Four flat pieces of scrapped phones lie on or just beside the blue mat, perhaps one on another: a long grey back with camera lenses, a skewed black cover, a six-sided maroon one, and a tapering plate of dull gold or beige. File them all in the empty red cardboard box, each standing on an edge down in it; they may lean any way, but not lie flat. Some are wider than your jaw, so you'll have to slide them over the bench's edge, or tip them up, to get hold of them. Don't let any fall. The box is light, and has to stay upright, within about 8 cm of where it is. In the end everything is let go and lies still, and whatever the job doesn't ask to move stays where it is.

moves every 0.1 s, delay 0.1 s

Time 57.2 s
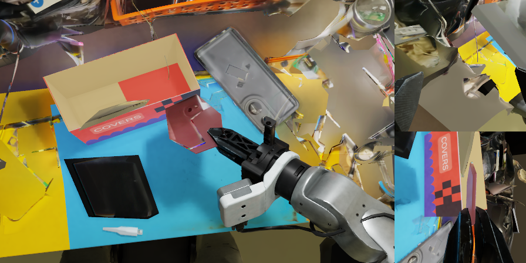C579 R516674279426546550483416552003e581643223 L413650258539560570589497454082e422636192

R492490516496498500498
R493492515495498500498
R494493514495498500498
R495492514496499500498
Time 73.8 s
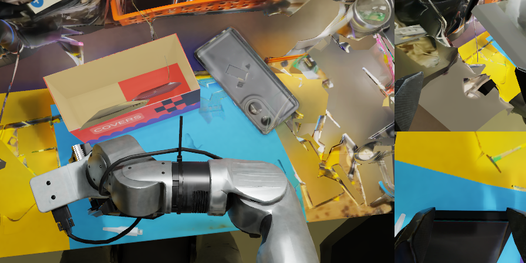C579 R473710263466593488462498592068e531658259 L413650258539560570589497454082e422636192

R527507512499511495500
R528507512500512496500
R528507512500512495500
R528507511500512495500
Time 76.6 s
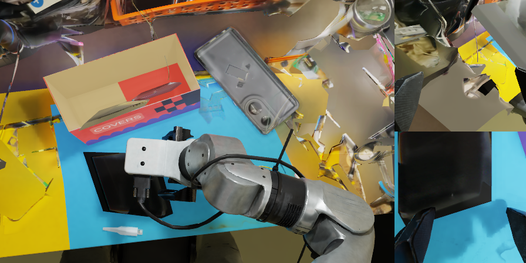C579 R502710272463593502505499600068e556661250 L413650258539560570589497454082e422636192

R521507500498507494500
R521508500498507494500
R520507500498506495500
R521507500499506495500
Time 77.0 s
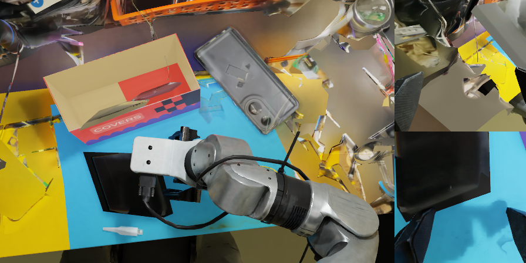C579 R504710272464593503508500600068e557661249 L413650258539560570589497454082e422636192

R521507499499507495500
R513505499499504497500
R510505499498503497500
R509505498498503497500
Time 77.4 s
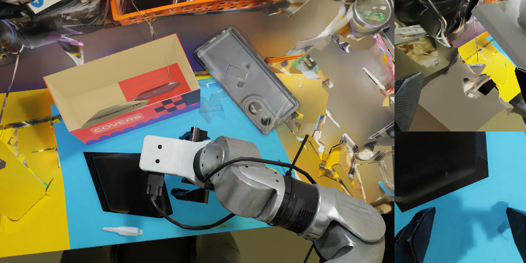C579 R508711272466594505512499599068e559661248 L413650258539560570589497454082e422636192

R509505498498503497500
R509505499499503497500
R508505498499502497500
R509505498499502497500
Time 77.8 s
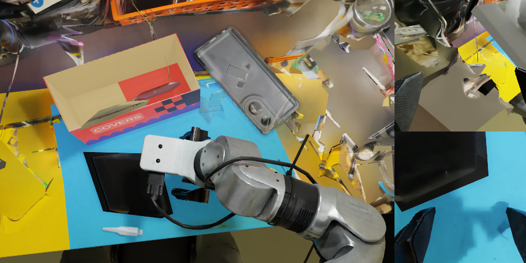C579 R508711272466594505512499599068e558661249 L413650258539560570589497454082e422636192

R509505498499502497500
R508505498498502497500
R503494497498500496500
R497483495498498496500
R489484493499495497500
R482489492499492499500
R484496493500493498500
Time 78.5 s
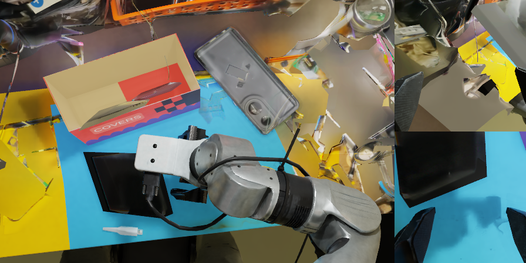C579 R507707271471596504510499599068e556659252 L413650258539560570589497454082e422636192

R485498494499493498500
R485498494499493498500
R486498495500493498500
R485498495500493498500
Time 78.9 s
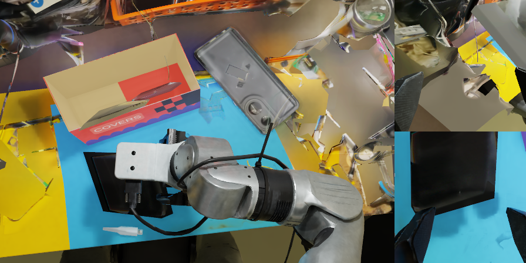C579 R501706269473596501501499600068e551659255 L413650258539560570589497454082e422636192

R485499495500493498500
R484499495499493498500
R485499496499493498500
R484499496500493498500
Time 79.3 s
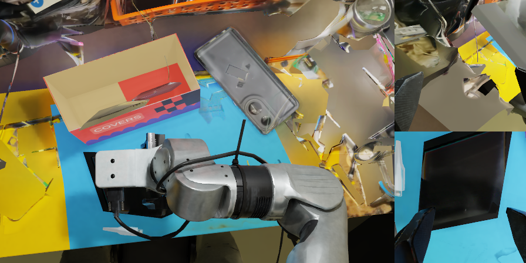C579 R495706268475597499493499600068e545658258 L413650258539560570589497454082e422636192

R484499496500493498500
R484499495500494498500
R484499496500494498500
R484500497500494498500e482489506
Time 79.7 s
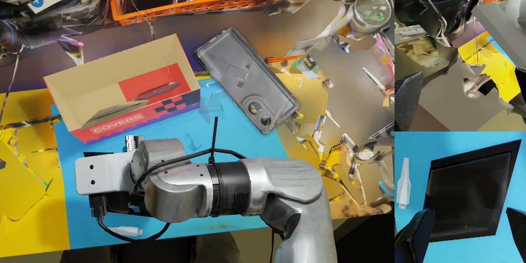C579 R490706266478598497485499599068e539656260 L413650258539560570589497454082e422636192

R485500497500494498500e483488506
R485500495499494498500
R486501495499495499500
R488500497500495499500
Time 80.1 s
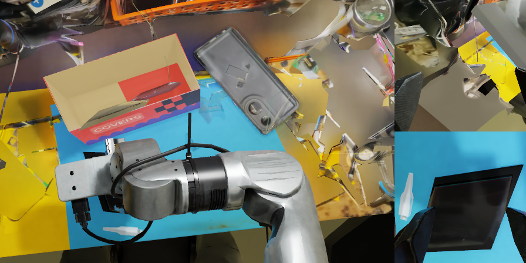C579 R485706265481598496478500598068e533653261 L413650258539560570589497454082e422636192

R489500498500496499500
R490499499500496499500
R490499498500496499500
R491499498500497499500
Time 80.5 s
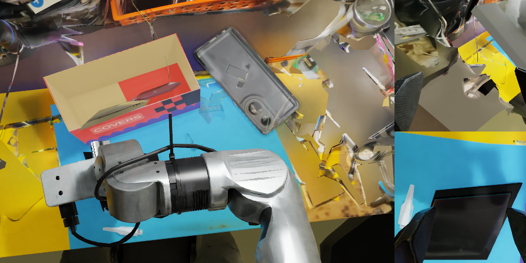C579 R481707265483598496474500596068e529652261 L413650258539560570589497454082e422636192

R492499499500497499500
R492499499
R492499500500497500500
R493499500
